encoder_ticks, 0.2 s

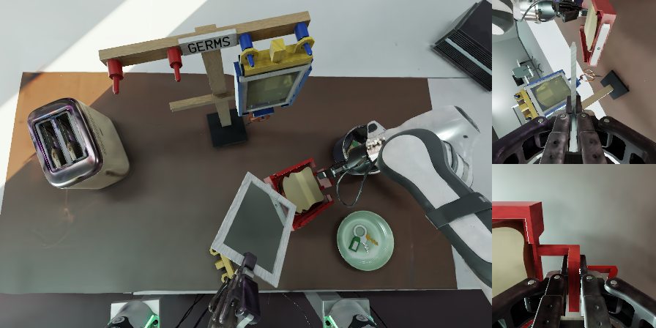R joints 5 12 -3 -112 33 108 -37, 536 -256 109, -23 50 -84, 35 -76 -55, 12. L joints -116 -48 39 -138 85 117 26, 356 -8 381, 77 -36 -53, -34 48 -81, 6. Camera 470 4 763, 15 -2 -99, 0 -100 2
2104,2189,2009,775,2420,3281,1631,12,724,1505,2489,483,3011,3383,2345,6

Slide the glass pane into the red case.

2104,2189,2009,775,2420,3281,1631,0,713,1350,2569,457,2982,3471,2517,0
